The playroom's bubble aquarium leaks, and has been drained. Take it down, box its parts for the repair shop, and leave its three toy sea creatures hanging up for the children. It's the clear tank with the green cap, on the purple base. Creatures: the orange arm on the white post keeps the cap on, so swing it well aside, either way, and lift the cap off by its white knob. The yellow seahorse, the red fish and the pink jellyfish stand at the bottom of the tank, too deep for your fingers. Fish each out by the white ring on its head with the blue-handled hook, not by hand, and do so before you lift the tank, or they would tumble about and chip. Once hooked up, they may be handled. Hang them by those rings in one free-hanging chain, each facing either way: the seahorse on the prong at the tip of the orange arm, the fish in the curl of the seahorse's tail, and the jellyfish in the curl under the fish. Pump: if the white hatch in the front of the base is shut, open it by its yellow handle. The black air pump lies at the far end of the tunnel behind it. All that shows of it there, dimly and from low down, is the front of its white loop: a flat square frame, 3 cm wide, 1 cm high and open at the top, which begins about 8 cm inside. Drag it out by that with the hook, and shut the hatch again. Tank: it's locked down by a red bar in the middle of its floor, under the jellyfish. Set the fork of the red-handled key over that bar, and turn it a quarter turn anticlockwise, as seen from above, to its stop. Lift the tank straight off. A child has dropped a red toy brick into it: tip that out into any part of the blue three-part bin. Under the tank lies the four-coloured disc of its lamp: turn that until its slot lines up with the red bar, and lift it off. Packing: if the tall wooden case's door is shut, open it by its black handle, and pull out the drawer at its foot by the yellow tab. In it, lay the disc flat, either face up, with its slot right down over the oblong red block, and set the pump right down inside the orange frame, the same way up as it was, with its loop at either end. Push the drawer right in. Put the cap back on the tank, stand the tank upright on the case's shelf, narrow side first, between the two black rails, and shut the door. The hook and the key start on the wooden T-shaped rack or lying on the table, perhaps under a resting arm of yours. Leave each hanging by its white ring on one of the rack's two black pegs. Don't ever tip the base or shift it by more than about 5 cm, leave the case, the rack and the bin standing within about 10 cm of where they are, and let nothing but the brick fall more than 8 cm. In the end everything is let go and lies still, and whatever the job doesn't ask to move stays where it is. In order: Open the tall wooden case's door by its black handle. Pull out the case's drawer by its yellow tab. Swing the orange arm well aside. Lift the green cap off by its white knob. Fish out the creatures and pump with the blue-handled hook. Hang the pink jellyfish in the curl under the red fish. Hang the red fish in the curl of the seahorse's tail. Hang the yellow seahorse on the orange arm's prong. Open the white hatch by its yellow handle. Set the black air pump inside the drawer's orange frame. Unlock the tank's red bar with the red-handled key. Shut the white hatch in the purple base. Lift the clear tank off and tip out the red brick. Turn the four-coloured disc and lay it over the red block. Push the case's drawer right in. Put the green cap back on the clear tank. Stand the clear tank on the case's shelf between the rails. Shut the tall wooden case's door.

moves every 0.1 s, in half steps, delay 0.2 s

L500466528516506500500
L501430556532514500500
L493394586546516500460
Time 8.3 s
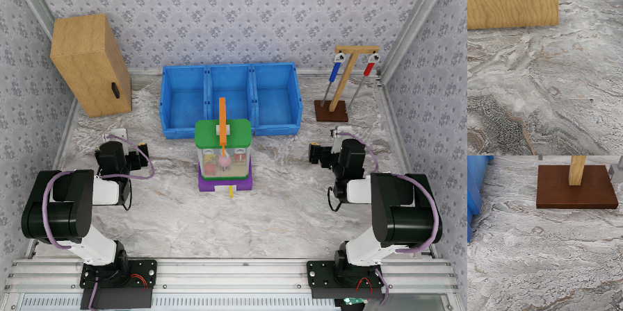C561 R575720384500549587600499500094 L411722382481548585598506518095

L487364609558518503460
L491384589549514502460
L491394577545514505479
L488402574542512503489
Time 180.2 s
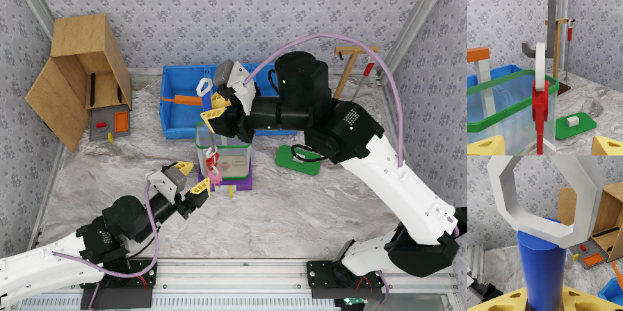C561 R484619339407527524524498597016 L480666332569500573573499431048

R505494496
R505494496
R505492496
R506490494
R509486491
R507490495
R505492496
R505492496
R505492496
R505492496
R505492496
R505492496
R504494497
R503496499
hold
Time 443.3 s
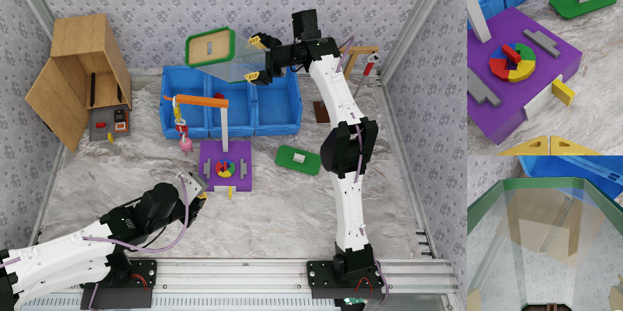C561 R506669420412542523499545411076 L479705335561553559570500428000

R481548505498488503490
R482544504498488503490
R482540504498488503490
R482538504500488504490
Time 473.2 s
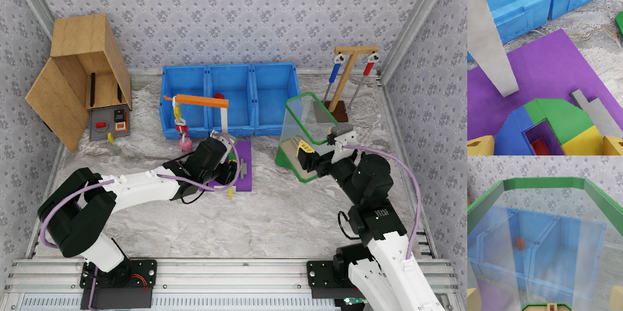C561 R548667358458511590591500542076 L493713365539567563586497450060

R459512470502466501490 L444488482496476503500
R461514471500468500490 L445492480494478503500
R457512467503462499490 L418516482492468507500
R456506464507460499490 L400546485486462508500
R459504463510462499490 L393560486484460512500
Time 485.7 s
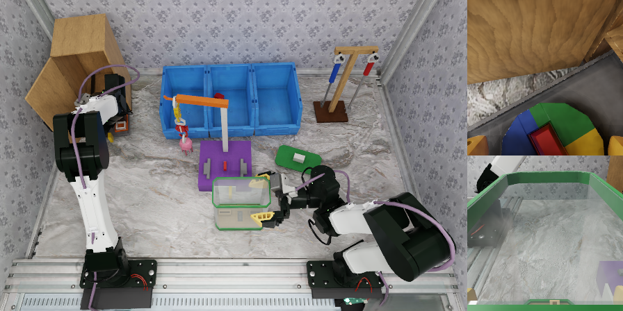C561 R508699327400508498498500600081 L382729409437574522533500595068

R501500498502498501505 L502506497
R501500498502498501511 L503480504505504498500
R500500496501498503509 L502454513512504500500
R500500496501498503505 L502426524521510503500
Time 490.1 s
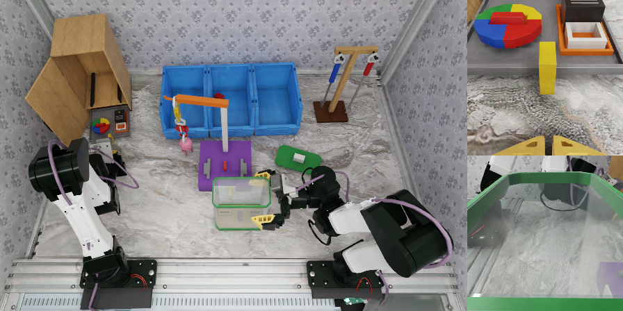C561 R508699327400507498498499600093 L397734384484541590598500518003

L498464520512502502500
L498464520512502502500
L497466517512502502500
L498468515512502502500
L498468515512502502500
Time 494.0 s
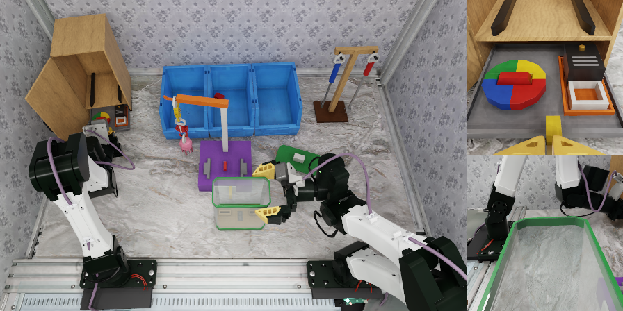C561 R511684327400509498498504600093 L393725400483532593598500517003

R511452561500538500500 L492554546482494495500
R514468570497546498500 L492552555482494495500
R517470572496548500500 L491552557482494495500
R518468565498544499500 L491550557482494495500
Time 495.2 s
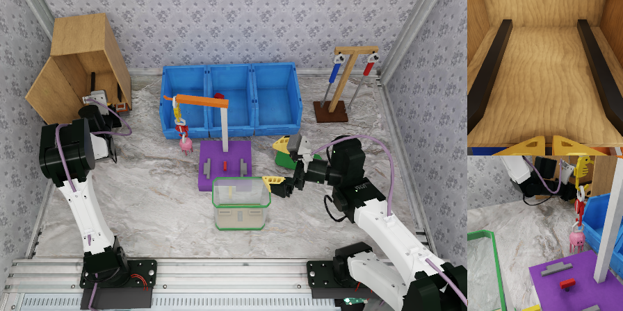C561 R521677346407519532533502594093 L388723425483530594598500518003

R567516519501490473500 L504554493486498497500
R559524522504488477500 L503554495486498497500
R551534519504490481500 L503554495486498497500
R546544521502490485500 L504554493486498497500
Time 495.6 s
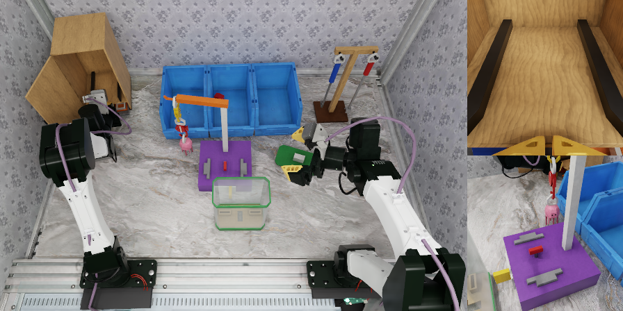C561 R533680354412533534535498594093 L388723426483530594598500518003

R529526509503492490500 L503554495486498497500
R526524515503492490460 L503554495486498497500
R529528518502494488460 L503554495486498497500
R538546530499498486471 L503554495486498497500
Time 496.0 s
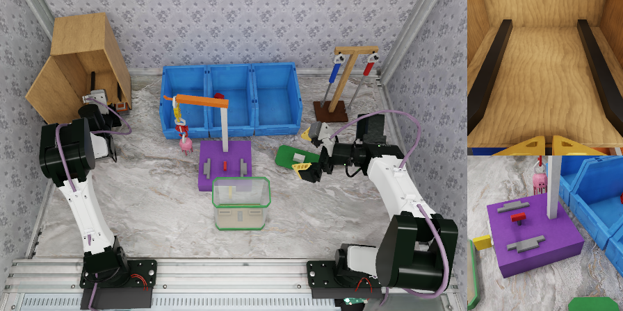C561 R541689359415541532534497594084 L388723426483530594598500518003

R533540523499500486490 L503554495486498497500
R533542523499498486495 L503554495486498497500
R537544528499498486500 L504554493486498497500
R545556534495498484500 L504554493486498497500
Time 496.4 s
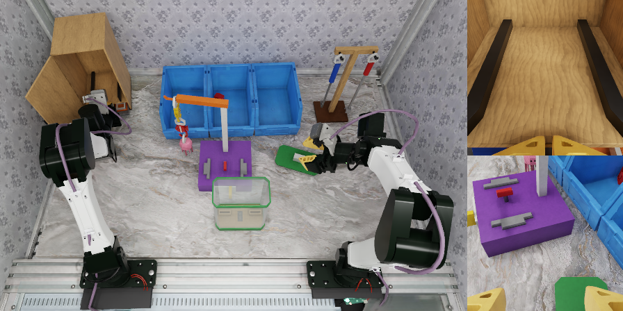C561 R545697363417547531533496594046 L388723426483530594598500518003

R536544525496500486500 L503554495486498497500
R535542524498498487500 L504554493486498497500
R533538528499498490500 L503554495486498497500
R534540533498498492500 L503554495486498497500
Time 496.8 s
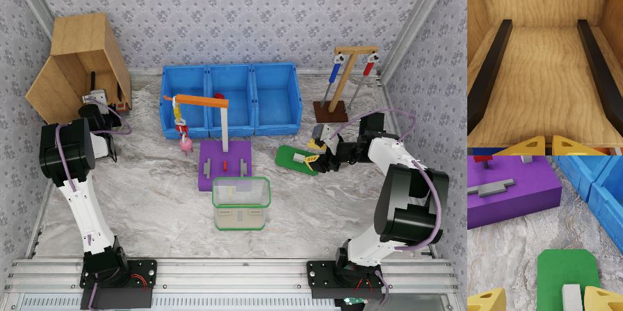C561 R551707368421553530533496594046 L388723426483530594598500518003

R530534528498500492500 L504554493486498497500
R520516521501498494500 L503554495486498497500
R519510520503498495500 L503554495486498497500
R520508522 L504554493486498497500
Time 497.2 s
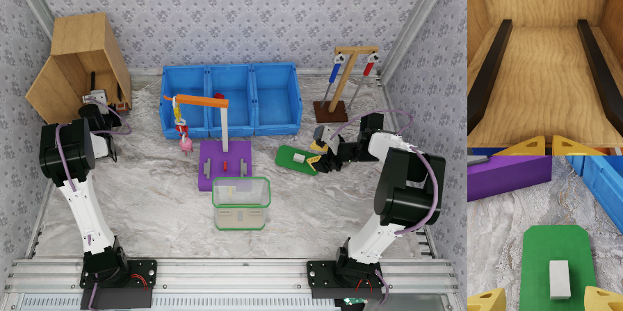C561 R555715371423558528533499594046 L388723426483530594598500518003

R520510521502500497500 L504554493486498497500
R517508519 L504554493486498497500
R515504518 L503554495486498497500
R507498513502498501500 L504554493486498497500
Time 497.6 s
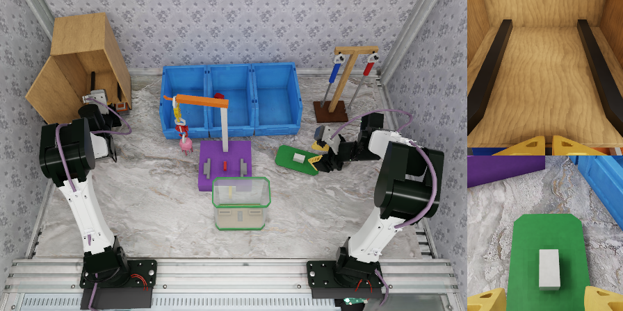C561 R557718373424559528533498594046 L388723426483530594598500518003

R500494504500498504500 L503554495486498497500
R496490500 L504554493486498497500
R496488500 L504554493486498497500
R496488500 L504554493486498497500
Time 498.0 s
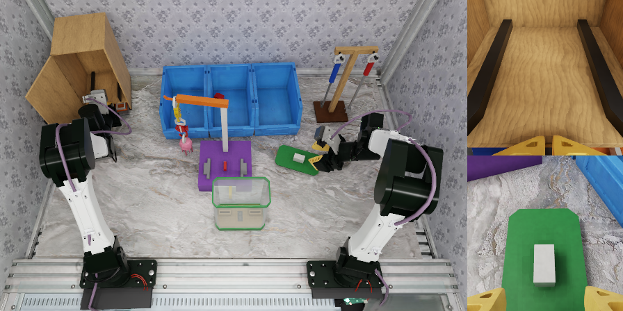C561 R558720374424559527533499594046 L388723426483530594598500518003

R496488500 L503554495486498497500
R496488500 L503554495486498497500
R496488500 L504554493486498497500
R496488500 L504554493486498497500
R496488500 L503554495486498497500
R496488500 L503554495486498497500
R497492498 L503554495486498497500
R496496495 L504554493486498497500
R498498495 L503554495486498497500
R497498496 L503554495486498497500
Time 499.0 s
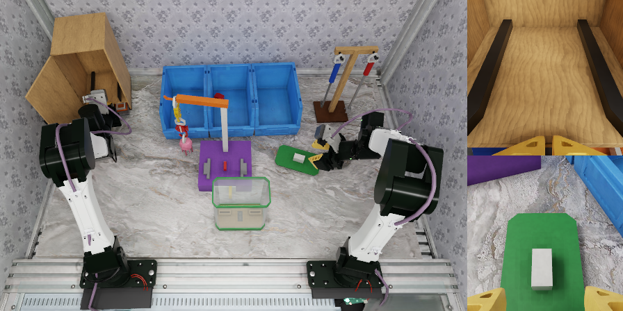C561 R557718375424558528533498595046 L388723426483530594598500518003

R499498497 L504554493486498497500
L504554493486498497500
L504554493486498497500
L504554493486498497500
L504554493486498497500
R500500500 L500500500500500500500
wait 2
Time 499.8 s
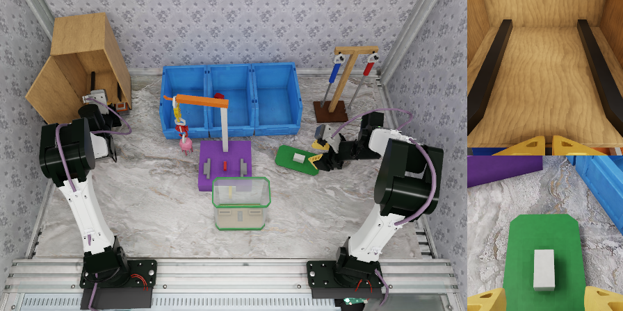C561 R557718374423558527533499595046 L388723426483530594598500518003

L504502500
L504502500
L500500500
L498500499
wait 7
R500500500
hold
hold
hold
hold
hold
R501500498 L504520497494498499500
L505536496489498499500
R499500497 L504546493486496497500
L499550493486496497500
R499500497499500502500 L502558492483496497500
R500500496 L505566491481496496500
R498500495 L505570491479494497500
R498502495 L505574491479494497500
R499502497 L505568491481496496500
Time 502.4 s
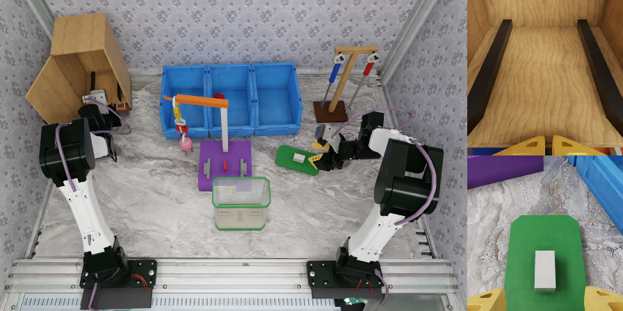C561 R557718374423558527532499595046 L388723426483530594598500518003

L504560493483498497500
R501502498 L504556493486498497500
L504552493486498497500
L504552493486498497500
L506552494486498497500
L504554493486498497500
L504554493486498497500
L504552493486498497500
L506552494486498497500
L504552493486498497500
L504554493486498497500
L504552493486498497500
L504552493486498497500
L504554493486498497500
L504554493486498497500
L506552494486498497500
R500500500 L500500500500500500500
hold
hold
hold
hold
L500500500
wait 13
L497498501
L496498500
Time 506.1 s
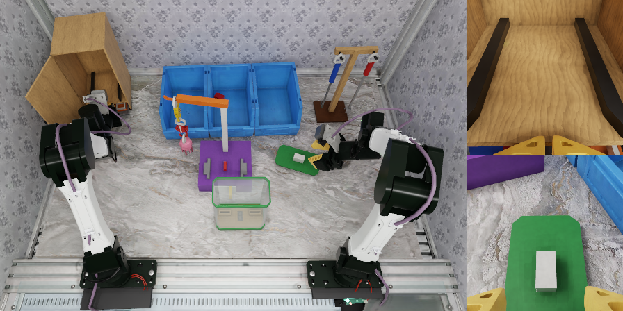C561 R557718374423558527532500595046 L388723426484530594599500517003

L496496500
L496496500
L497496501
L496496500
L497496501
L496496500
L496496500
L497496501
R500500500 L497516498496496500500
R502502501 L496532495491494500500
L497544494487494499500
L497542494489494499500
L497550494487494499500
R502500501501500498500 L498558492485492498500
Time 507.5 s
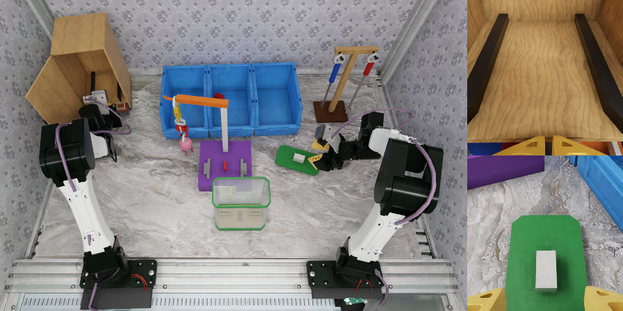C561 R557718374423558526532500595046 L389724425484531594599500517003

L498564492482492499500
L498566492482492499500
L499560493485494498500
L501554494487496499500
L500548496489496499500
R500498500 L502544497489498499500
L500544496489496499500
L500546496489496499500
L500546496489496499500
L500546496489496499500
L500546496489496499500
L500544496489496499500
L500546496489496499500
L500546496489496499500
L500544496491496500500
L500544496491496500500
L500544496489496499500
L500544496489496499500
L500546496489496499500
R500500500 L500500500500500500500
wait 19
R488520509503502499500 L504494477
R478542520503506499500 L505488455500496500500
R471554518501506498500 L509486434
R469556519 L506480428501494503500
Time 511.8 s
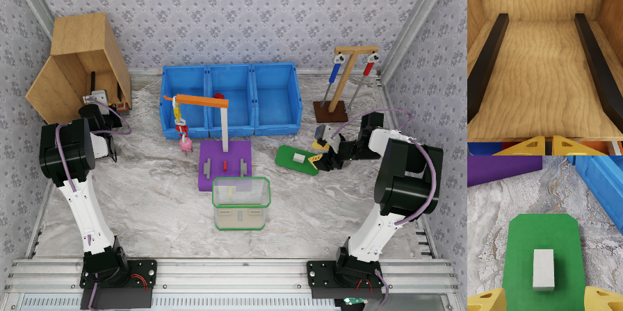C561 R557719374423558528533498594046 L389724424484532593599500517003

R474558518 L503472433505492503500
R480560516494506499500 L500468436509492505500
R482556508491504500500 L496492454507492504500
R482548504491502500500 L492514470504492505500
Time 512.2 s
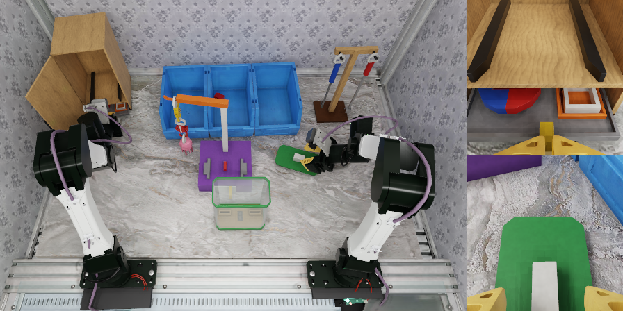C561 R552725376424558529533496594046 L392723414484536592599499517003

R484542500491502500500 L489530482503492504500
R488538498490502501500 L489540482501492503500
R492528498492502502500 L489552482496492503500
R496522500494500503500 L489558482495492502500
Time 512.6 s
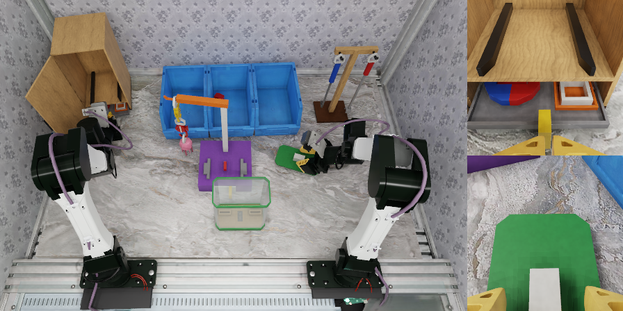C561 R550729377425559529534497594046 L392721411484533593599500517003

R497516498494500503500 L490554485495492502500
R497514498494500503500 L489548487495492502500
R497512501495500504500 L489546487495492502500
R497512501495500504500 L490538490496492503500
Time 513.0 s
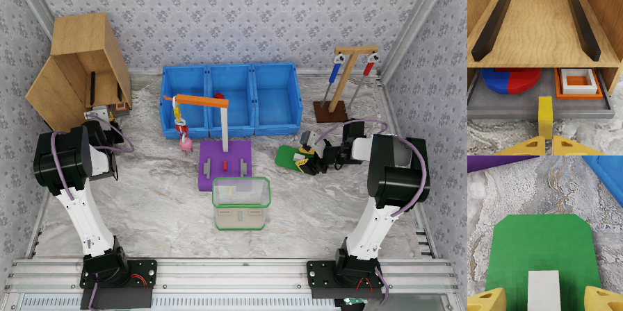C561 R550729377425559529534497594046 L392725410484534593599500517003

R497512501495500504500 L492530493497494501500
R496512500495500504500 L496522495500498500500
R496512500495500504500 L497518496
R497510501495500504500 L496520495
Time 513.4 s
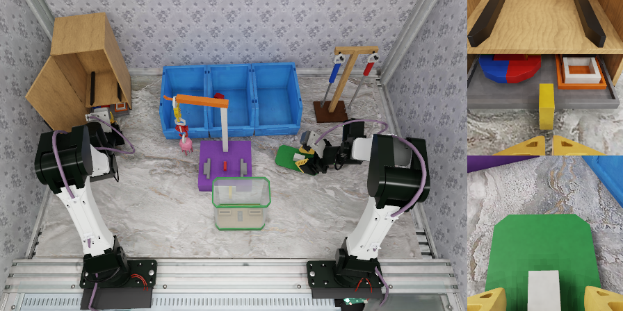C561 R550729377425559529534497594046 L392728410484536592598500517003

R497510501495500504500 L495520497
R497510501495500504500 L496520495
R497510501495500504500 L496520495
R496510500495500504500 L495520497
R497506501 L495520497
R498500503 L496520495
R497498505 L496520495
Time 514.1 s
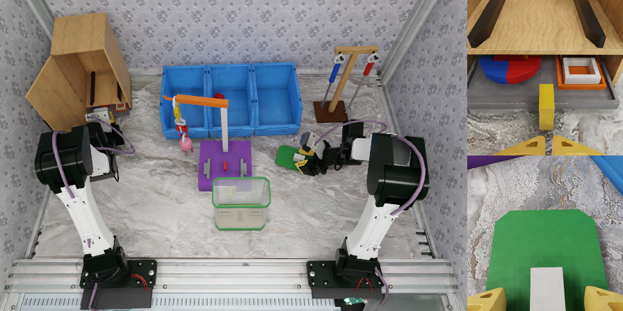C561 R550731376424559528534499594046 L392728410484535592598500517003

R497498505 L496520495
R497498505 L496520495
R498498503 L496520495
R498498503 L496518495
R497498505 L496510495
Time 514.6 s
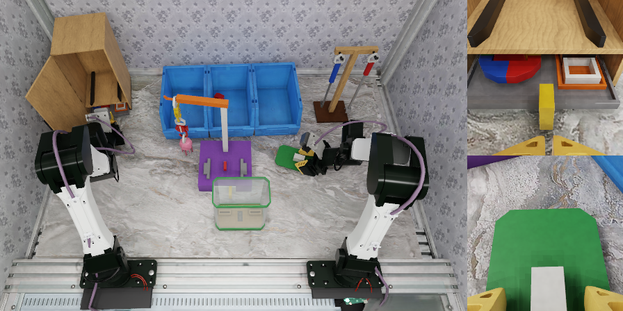C561 R549731376424559528534500594046 L392728410484535592598500517003

R498498503 L495504497
R498498503 L497502498
R498498503 L497504496
R498498503 L497506496
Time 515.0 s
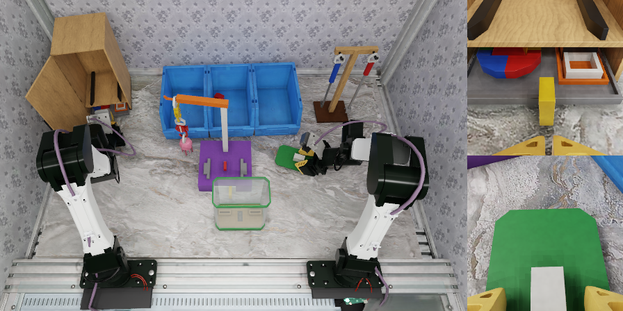C561 R549731376424559528534500594046 L392729410484535592598500517003

R498498503 L497506496
R498498503 L497506496
R500498504 L497506496
R500498504 L497506496
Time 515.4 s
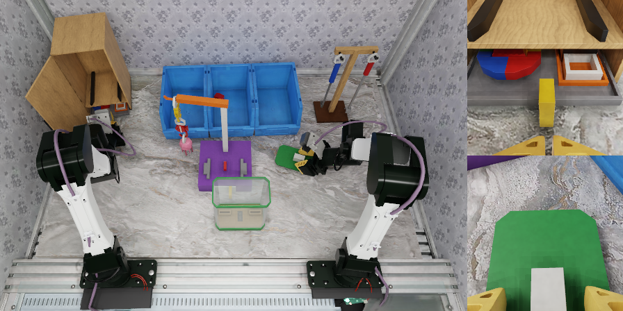C561 R549731376424558528534500594046 L392729410484534592598500517003

R500498504 L497506496
R500498504 L497506496
R500496504 L497506496
R500498504 L497506496
R500498504 L497504496
R500498504 L499502497
R500498504 L499502497
R501498503 L499502497
R501498503 L496510511494498499500
L492516526492498498500
L492516539492498498500
L493514542492498498500
